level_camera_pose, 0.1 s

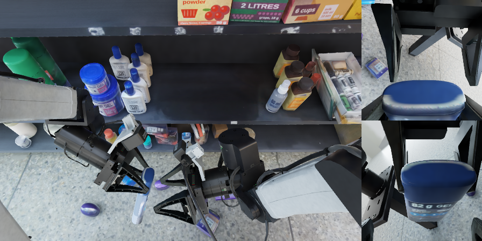R -34 485 122, -96 25 -13, 5 60 80, 89. L -76 476 149, 83 43 -36, -1 -63 -78, 58. Camera 554, 0 85 53, 100 0 0
R491621280404525487505560580089 L481619287583543464499437422058

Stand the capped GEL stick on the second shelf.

L482616287584540465495441420017
